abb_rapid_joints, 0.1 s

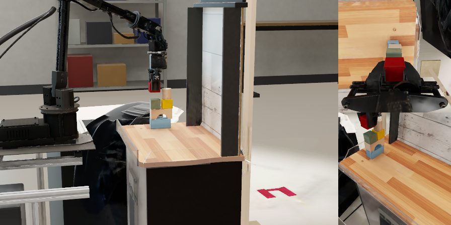R joints 27 7 16 3 67 28, 280 138 128, 0 1 -100, 6 100 1, 28. Camera -47 -1340 357, 24 95 -20, 97 -24 -1
MoveAbsJ [26.9,7.3,15.7,2.8,67.1,27.9], vmax, fine, tool0;
g_MoveTo 28.3;

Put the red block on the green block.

MoveAbsJ [27.0,8.1,16.0,3.0,66.5,28.0], vmax, fine, tool0;
g_MoveTo 0.0;
